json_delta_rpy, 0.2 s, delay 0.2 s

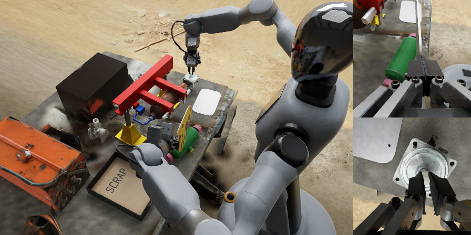R 587 -365 119, -4 6 -100, 91 41 -2, 11. L 386 155 263, 7 -82 -57, -97 -19 15, 3. Camera 40 778 1189, 32 -58 -75, -87 -49 1

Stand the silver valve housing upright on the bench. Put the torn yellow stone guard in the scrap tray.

{"right": {"position": {"x": 7.8, "y": -2.8, "z": -11.7}, "rotation": {"roll": 0.2, "pitch": -0.4, "yaw": -0.1}, "grip": 0.00}, "left": {"position": {"x": 17.4, "y": 39.8, "z": -24.6}, "rotation": {"roll": -5.3, "pitch": 10.5, "yaw": 16.2}, "grip": 0.00}}
